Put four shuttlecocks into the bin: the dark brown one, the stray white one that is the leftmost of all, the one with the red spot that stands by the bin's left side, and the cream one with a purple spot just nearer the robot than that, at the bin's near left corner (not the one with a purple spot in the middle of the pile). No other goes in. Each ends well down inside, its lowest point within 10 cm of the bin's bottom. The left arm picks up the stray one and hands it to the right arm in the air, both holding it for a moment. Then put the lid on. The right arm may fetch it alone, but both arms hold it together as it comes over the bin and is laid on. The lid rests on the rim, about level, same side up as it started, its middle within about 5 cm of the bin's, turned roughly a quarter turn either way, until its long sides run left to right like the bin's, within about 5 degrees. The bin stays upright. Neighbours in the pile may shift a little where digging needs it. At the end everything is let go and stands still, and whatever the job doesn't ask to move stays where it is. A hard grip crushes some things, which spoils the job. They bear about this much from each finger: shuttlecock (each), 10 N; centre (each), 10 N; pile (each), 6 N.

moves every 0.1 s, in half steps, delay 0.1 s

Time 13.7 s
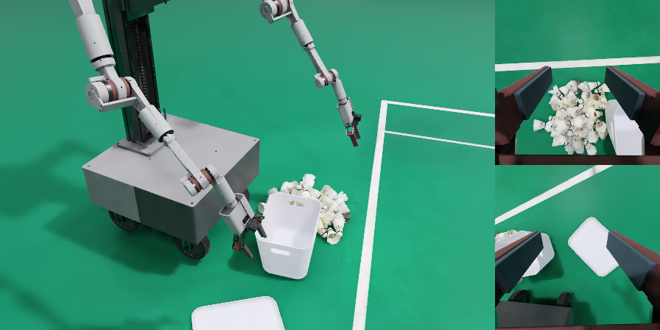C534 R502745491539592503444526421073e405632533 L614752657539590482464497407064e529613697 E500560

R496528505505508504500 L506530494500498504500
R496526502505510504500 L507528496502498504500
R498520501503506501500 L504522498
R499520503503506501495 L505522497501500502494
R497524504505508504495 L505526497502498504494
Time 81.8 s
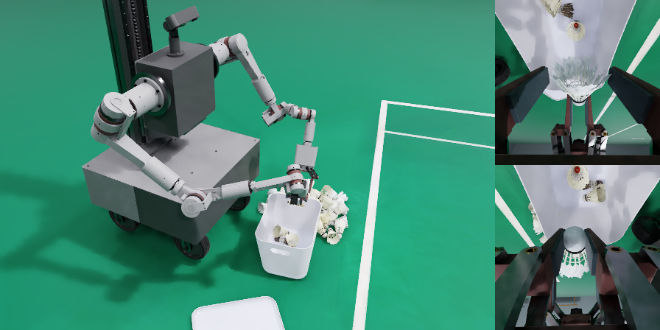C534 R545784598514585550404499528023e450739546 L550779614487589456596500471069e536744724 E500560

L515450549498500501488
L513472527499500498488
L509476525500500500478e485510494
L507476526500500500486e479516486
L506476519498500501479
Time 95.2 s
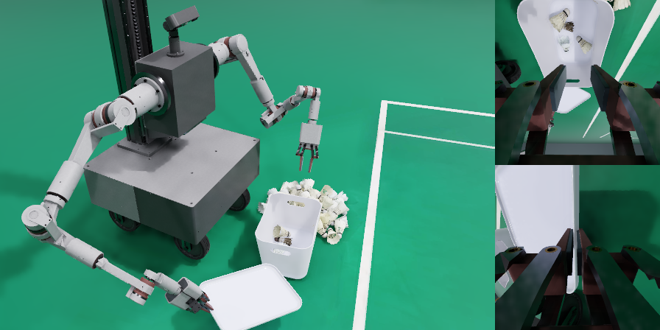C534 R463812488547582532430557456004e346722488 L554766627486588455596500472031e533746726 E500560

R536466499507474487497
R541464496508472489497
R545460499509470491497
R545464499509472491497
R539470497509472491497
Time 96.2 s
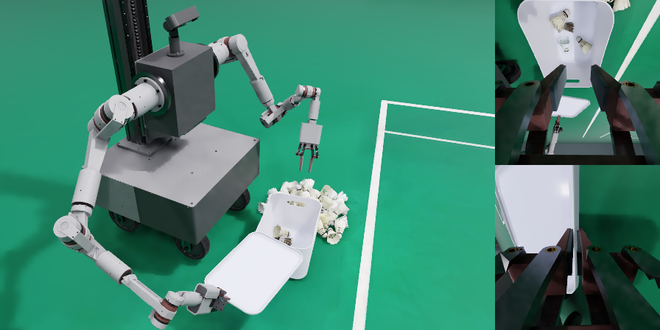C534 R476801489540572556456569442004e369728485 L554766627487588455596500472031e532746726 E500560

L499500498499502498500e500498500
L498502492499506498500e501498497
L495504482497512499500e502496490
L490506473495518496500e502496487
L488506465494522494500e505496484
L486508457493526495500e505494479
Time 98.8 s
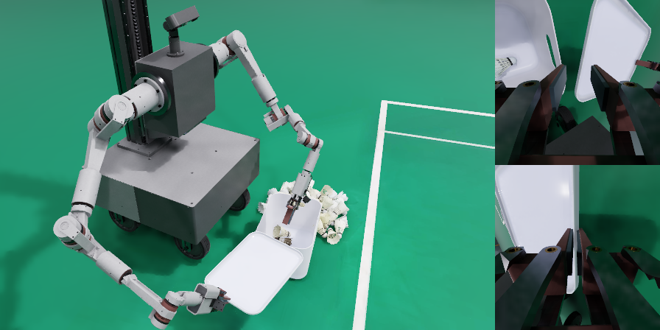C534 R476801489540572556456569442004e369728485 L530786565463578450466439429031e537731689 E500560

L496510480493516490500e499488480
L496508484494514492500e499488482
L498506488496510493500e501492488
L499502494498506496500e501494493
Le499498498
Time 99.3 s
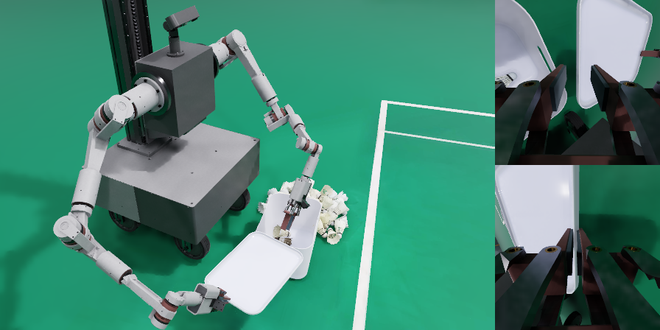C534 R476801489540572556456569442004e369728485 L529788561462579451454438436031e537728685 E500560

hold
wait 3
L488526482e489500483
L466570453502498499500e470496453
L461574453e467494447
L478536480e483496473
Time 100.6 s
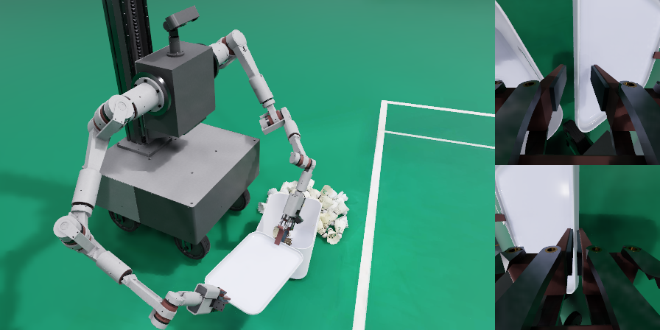C534 R476801489540572556456569442004e369728485 L523800553463579451454439436031e532727677 E500560

L500500500500500500470
L500498500500500500483
hold
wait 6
R508490511 L505490513500498500497
R517480523499498498497 L509482529
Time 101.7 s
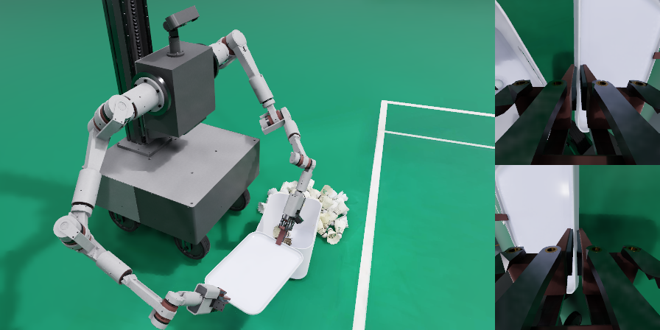C534 R476800490540572556457569442004e369728485 L523799554463579452454439435004e533729680 E500560

R528466539500494500497 L516468551500494500497
R536456554500492500497 L522456566500492500497e510540574
R544448560499492498497 L526454577500492500497e503544578
R543448563499490498497 L523452576500490500497
R545446562500490500497 L526450577500490500497
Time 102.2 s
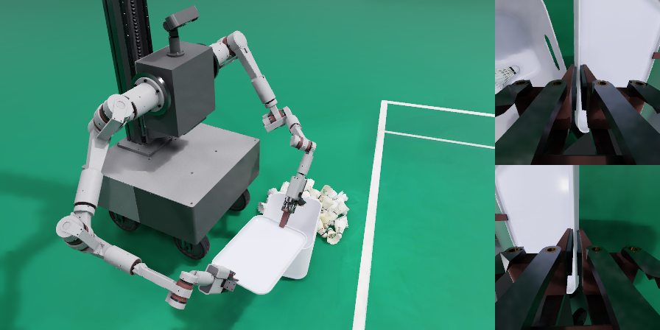C534 R485788503536572559460569439004e374728485 L528787571466579449458439433004e537735696 E500560

R546446564500492500497 L526450577500492500497
R543450559499492498497 L526456573499492498497e508512566
R538454554499492498497 L523458567499492498497e505512559
R528480539 L514482547
R518504525 L511506528500496500497
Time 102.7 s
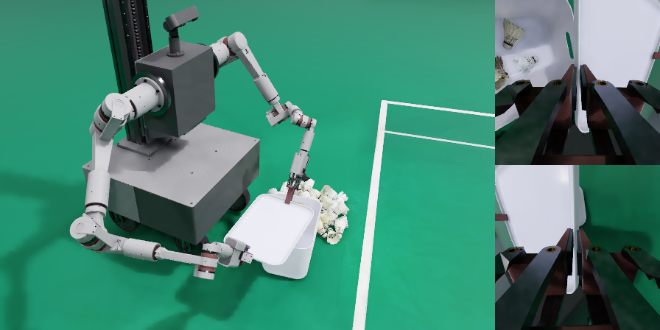C534 R496777518533572561465569436004e384728484 L534776589471579446462439430004e540738713 E500560

R513512520500496500497 L508514523
R513512520 L506514524
R514512522 L507514526500496500497
R513512520500496500497 L509514525
R513512520 L507514526
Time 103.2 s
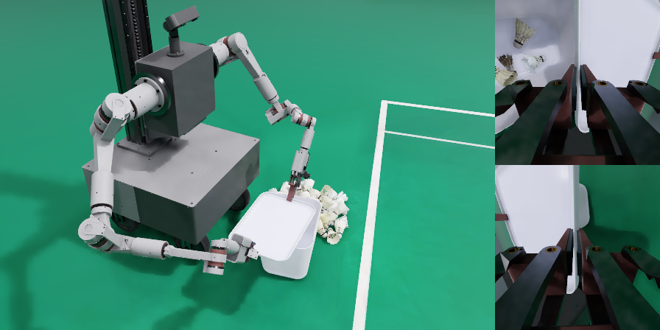C534 R499781524531573561467569435004e388730486 L536780595472579446464439429004e540739721 E500560

R513512520 L509512525500496500497
R507510512 L504508516
R509510513500498500497 L504510516
R512510518500496500497 L507512521501498502497
R513512520 L509514525501496502497
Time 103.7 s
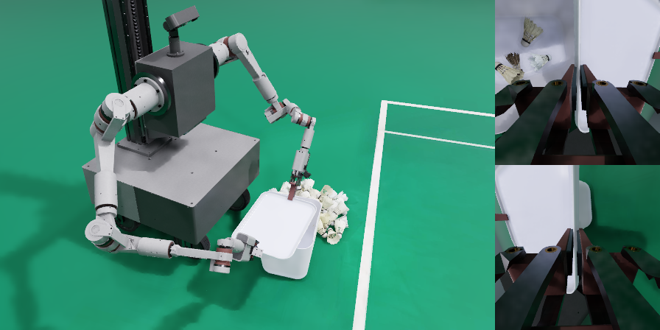C534 R502784528530573562468569435004e392732488 L537783600473579445466439429004e539741727 E500560

R513514520500496500497 L508514523
R514512522 L506514524500496500497
R516512521 L507512526
R513512520500498500497 L507514526500496500497
R513512520500496500497 L509514525
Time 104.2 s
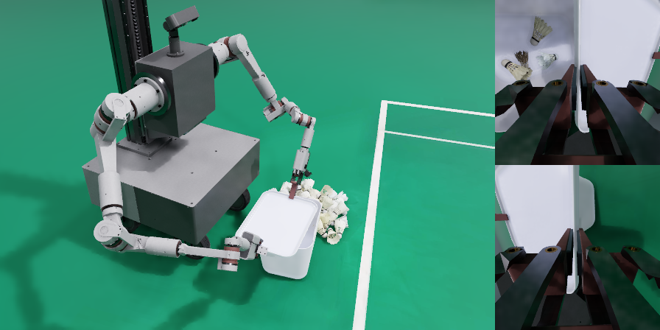C534 R506787534528573563470569434004e396733490 L539786607474579444468438428004e537742734 E500560

R509508513 L504508516
R508508514 L506508515
R512510518500498500497 L506510520500496500497
R513512520 L506514524
R513514520500496500497 L507514526
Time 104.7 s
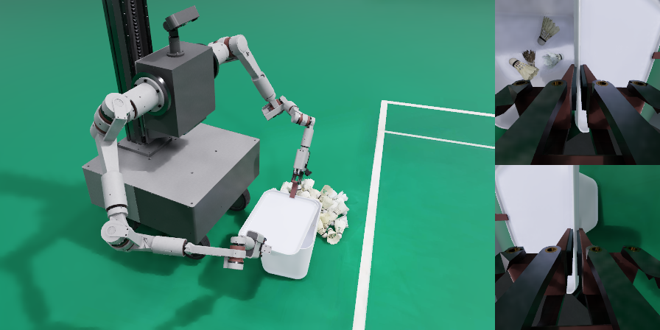C534 R509790538527573563472569433004e401735492 L541789612476579443469438428004e536743739 E500560

R513514520 L509514525501496502497
R514512522 L509512525
R514512522500496500497 L506514524502496499497
R513512520 L506514524
R509506513 L504508516
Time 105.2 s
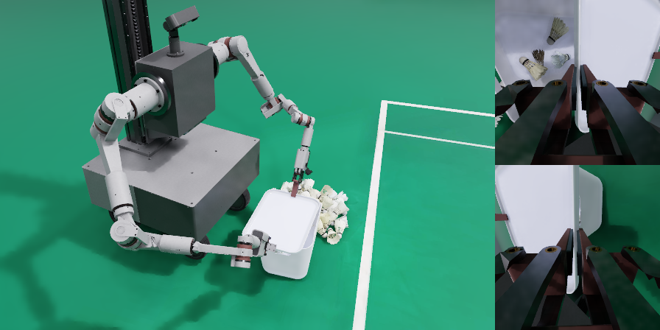C534 R513793543526573564473569433004e405736495 L543792617477579443471439427004e534743745 E500560

R508508514 L506508515500498500497
R512512518500498500497 L507512521
R513512520500496500497 L507514526501496502497
R514512522 L506514524
R514512522500496500497 L506514524500496500497
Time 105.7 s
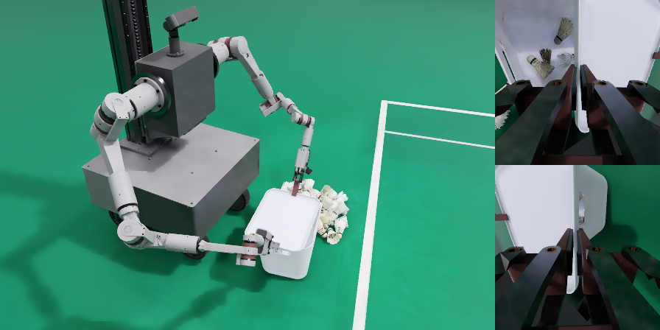C534 R516796548524573564474569432004e409737498 L544796623478579443472439426004e532743751 E500560

R513512520 L508512523
R513512520 L507514526e499490528
R513512520500498500497 L506512524500496500497e501490527
R509508516 L505510518
R509506513500498500497 L504508516
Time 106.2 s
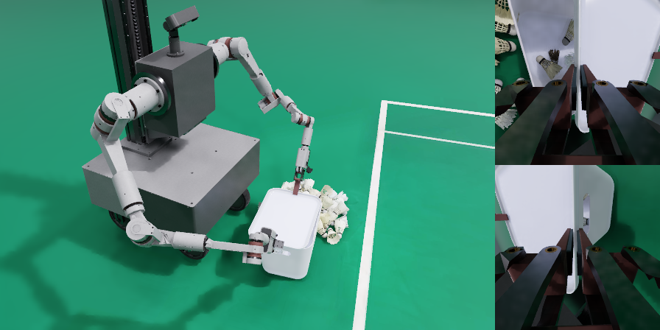C534 R519799553523573565476569431004e414739501 L546799629480579442474438426004e531742757 E500560

R509508513 L505508518
R510508515500498500497e515510519 L505510518500498500497
R508508514e515508519 L506510515
R509506513500498500497 L503508514500498500497
R508506511 L502506512
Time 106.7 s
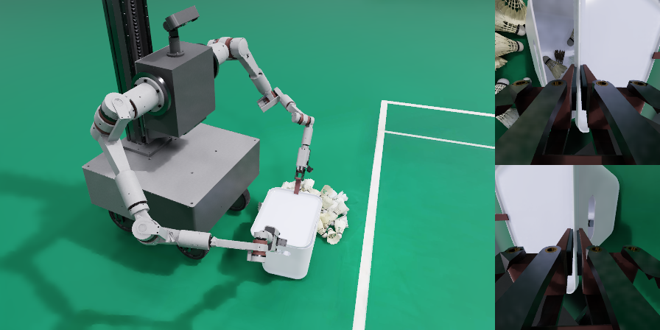C534 R522801557522573565477569431004e417740504 L547801633480578441475438426004e530741761 E500560

R506506511 L502508512
R505506509 L504506512500498500497
R505506509 L503504510
R504504507500498500497 L502504508
R503504505 L502504508
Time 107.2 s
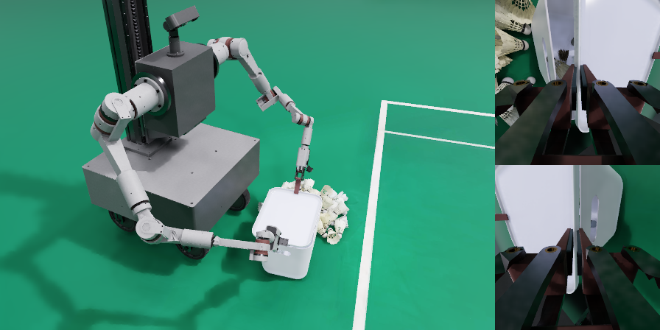C534 R523803559521573565478569431004e419740506 L548802635481579441476438425004e529741764 E500560

R505502504 L502504508
R505502504 L503502505500498500497
R503504505 L503504505e506490508
R504504507 L502504508e509488509
R503504505500498500497 L503504510
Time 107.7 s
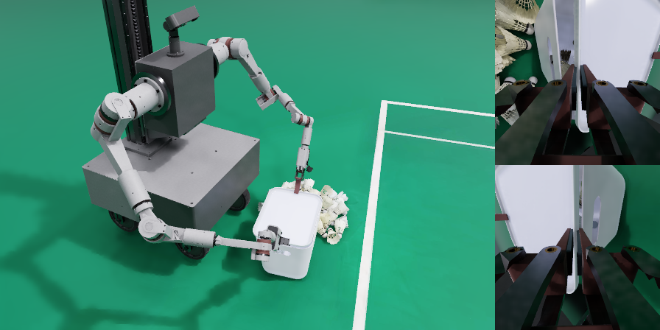C534 R524804561521573565479569430004e420740507 L548803637482578441476438425004e529740766 E500560

R503504505 L501504506
R503502505 L501502506
R503502505 L501502506500498500497
R503504505e505506513 L501504506
R503504505e506506515 L504504507
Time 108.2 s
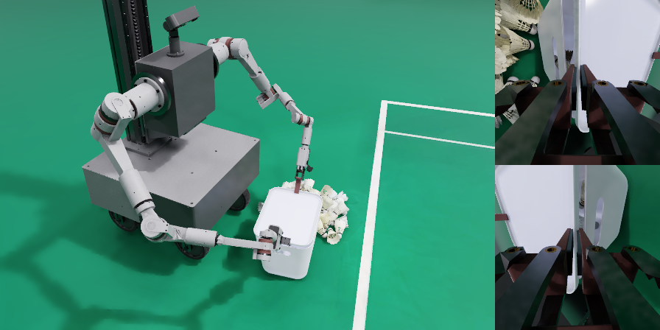C534 R525804562520573565479568430004e422741508 L549804638482578440477438425004e529739767 E500560

R502500504 L502502504
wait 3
R501502502 L501502502
R501506502 L501504502
R501506502 L501506502
R501506502 L501508502
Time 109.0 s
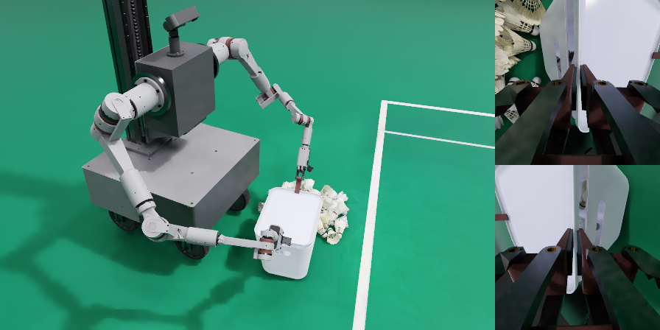C534 R526805562520573565479568430004e422742510 L549805639482578440477438425004e529739767 E500560

R501506502 L501506502
R501506502 L501506502
R500508500 L500506500
R500504500 L498504501
R500504500 L498506501
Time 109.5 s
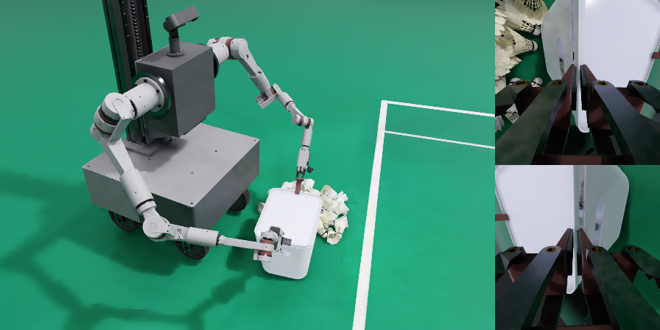C534 R526807563520573565479569430004e422742510 L549806639482578440477438425004e528740767 E500560

R500506500 L500508500
R500504500
R500504500 L500504500
R500508500 L500506500e507494501
R500506500 L501504502e507492501
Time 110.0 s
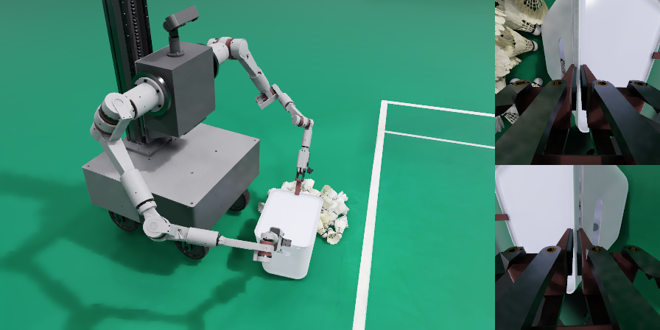C534 R526808562521573565479568430004e423742511 L549808639482578440477438425004e528740767 E500560

R500504500 L501504502
R500500500 L500500500
L500500500
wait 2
R500502500500500500515 L500500500500500500515
R500500500500500500515 L500500500500500500515
R500498500500500500512 L500500500500500500512
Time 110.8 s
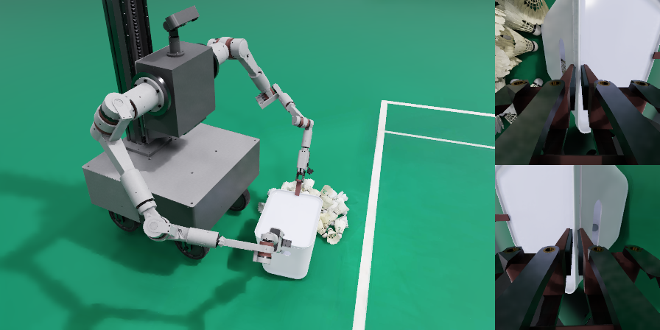C534 R526808562521573566479569431015e423742511 L550808639482578440477438425016e529739768 E500560

hold
hold
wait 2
R496488488 L504486512
R494474476 L507472521
R490456460 L512454535
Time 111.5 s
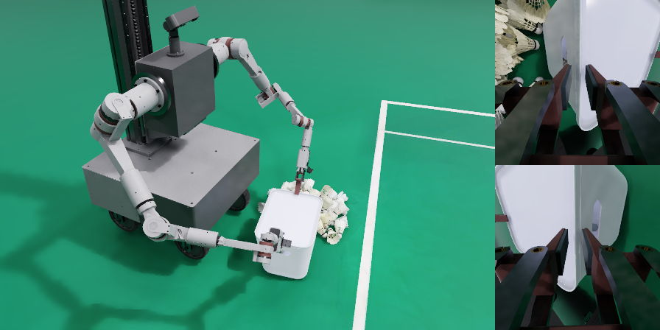C534 R525807561521573566479569431017e422741509 L550806641482578441477438425017e529736771 E500560

R486442449 L514440547
R483440443 L518434551
R484440441 L518436551
R493464465 L511464528
R502490490 L504492507
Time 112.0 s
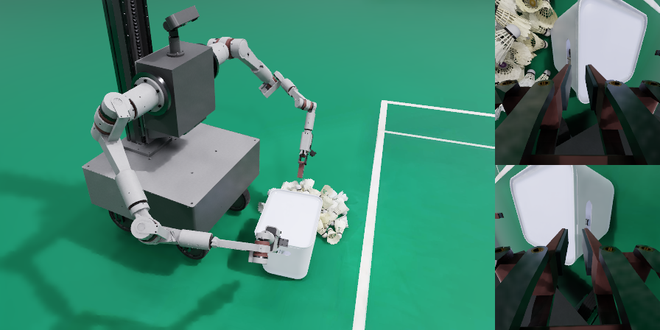C534 R522792547521573565479569430017e418737502 L554791653483578440477438425017e532727780 E500560

hold
hold
hold
hold
hold
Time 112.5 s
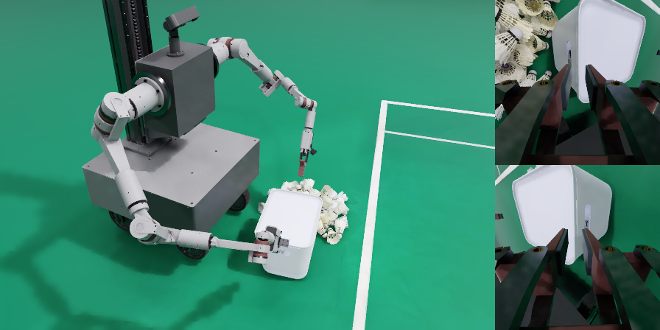C534 R522792547521573565479569430017e418736501 L554791653483578441477438425017e532727781 E500560

hold
hold
hold
hold
hold
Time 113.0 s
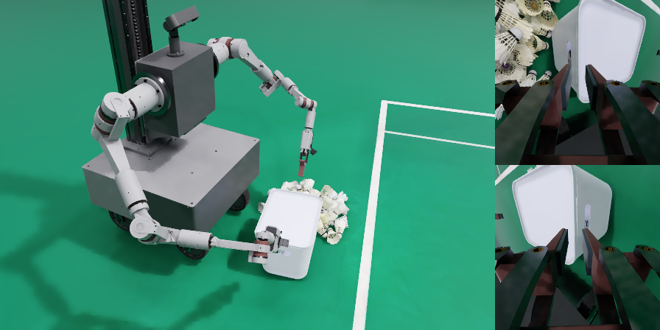C534 R522792547521573565479569430017e418736501 L554791653483578441477438425017e532727781 E500560

hold
hold
hold
hold
hold
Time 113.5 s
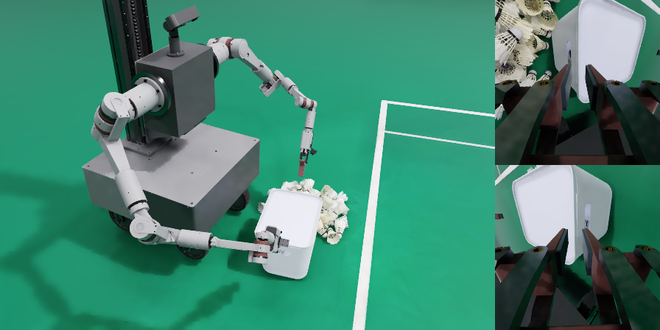C534 R522792547521573565479569430017e418736501 L554791653483578441477438425017e532727781 E500560

done
